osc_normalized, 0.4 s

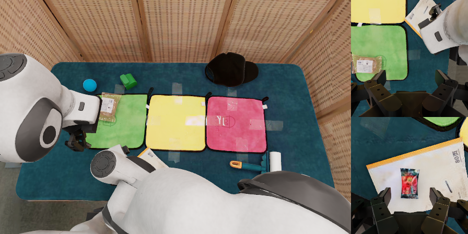R 206 155 69, -3 -2 -100, 50 -87 0, 65. L 323 252 306, -3 0 -100, -100 0 3, 85. Camera 165 -23 882, 35 1 -94, 4 -100 0

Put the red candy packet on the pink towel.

[-0.001, 0.001, -0.122, 0.003, -0.029, 0.004, -0.53, 0.000, 0.000, 0.000, 0.000, 0.000, 0.000, -1.00]
